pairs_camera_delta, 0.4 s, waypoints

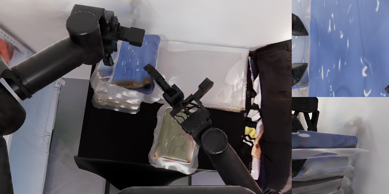R 12 -99 820, -62 -71 34, 21 27 94, 38. L -131 -157 871, 0 24 97, -18 95 -24, 50. Camera 1044, 0 -24 -97

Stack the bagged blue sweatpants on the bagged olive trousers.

R: position x=+40 y=+37 z=-10 rotation rx=-0.1 ry=-0.3 rz=+0.0 grip=-38 | L: position x=+0 y=+0 z=+0 grip=-1
